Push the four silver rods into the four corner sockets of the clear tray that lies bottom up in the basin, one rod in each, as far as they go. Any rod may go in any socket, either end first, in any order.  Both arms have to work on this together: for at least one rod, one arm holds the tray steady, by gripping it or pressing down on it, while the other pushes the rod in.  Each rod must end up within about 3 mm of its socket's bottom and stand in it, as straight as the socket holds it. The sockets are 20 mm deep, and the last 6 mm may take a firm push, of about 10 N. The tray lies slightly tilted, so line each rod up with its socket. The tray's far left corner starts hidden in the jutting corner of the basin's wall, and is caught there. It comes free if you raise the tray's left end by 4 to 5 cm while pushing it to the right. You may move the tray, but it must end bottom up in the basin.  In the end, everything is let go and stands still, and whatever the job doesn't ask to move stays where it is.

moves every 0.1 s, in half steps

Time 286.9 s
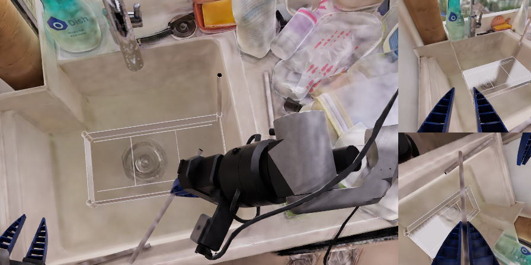C574 R487695285440580499423442525008e595624284 L427696271515542590599499484031e412638149

R453498530528476506493
R455500528526478506493
R455502530528478504493
R455504532530476505493
R455504532528476504493
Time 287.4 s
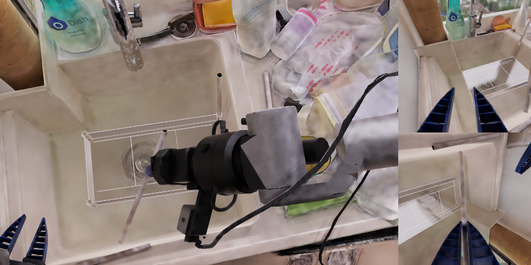C574 R475696293435576505424436491008e587628287 L427696271515542590599499484031e412638149

R457506534528478504493
R455506536530480507493e471524505
R457510534530480505493e472528503
R457512532530480505493
R457512534530480505493
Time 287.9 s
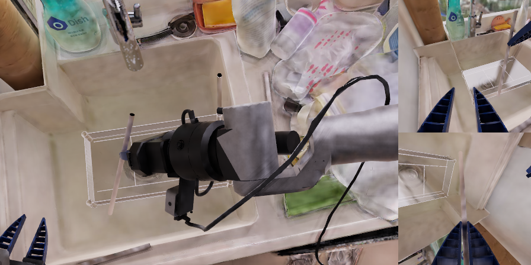C574 R463698302430570512432439458008e579633288 L427696271515542590599499484031e412638149

R461516533530482505493
R461514535532484505493
R463516531532482503493
R463516531532482501493
R463514533532484501493
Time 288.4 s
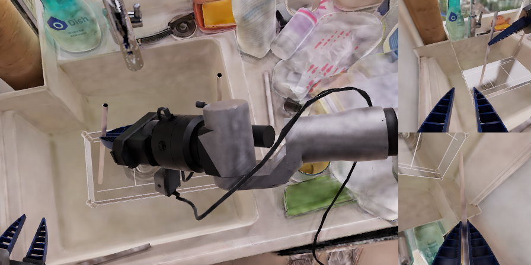C574 R453701311425562520444455431008e571638288 L427696271515542590599499484031e412638149

R463512531532486501493
R465514529532486501493
R466514525532486501493
R470514523532488501493
R481508514518492500493
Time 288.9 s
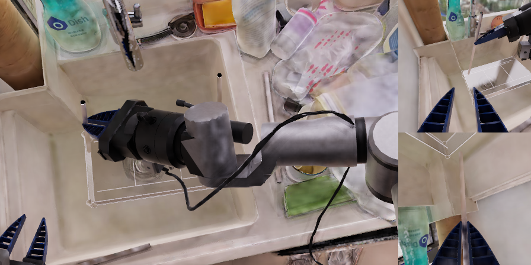C574 R444704317421555528454478414008e564644287 L427696271515542590599499484031e412638149

R485506511514494499493
R482502517522492498493
R483506511518492500493
R487506509512496499493
R491508507510498499493
